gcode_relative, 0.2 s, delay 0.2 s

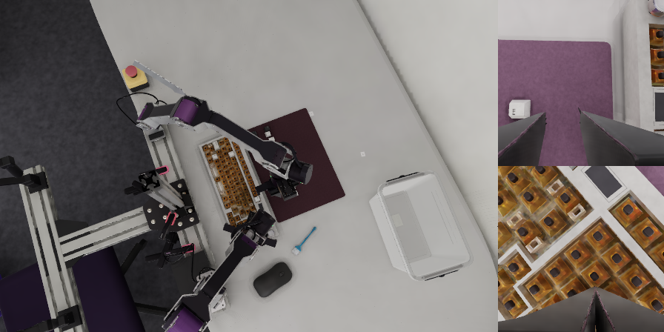R 188 -161 34, 17 21 -96, 77 -64 0, 0. L 327 -91 67, 5 -35 -93, -100 -2 -5, 24. Camera 149 -227 1201, 9 22 -97, 93 -36 0

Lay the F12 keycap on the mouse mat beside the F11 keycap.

T2 G91 G1 X-18.7 Y2.4 Z-6.4 A0.0 B-1.4 C0.0 S23.6
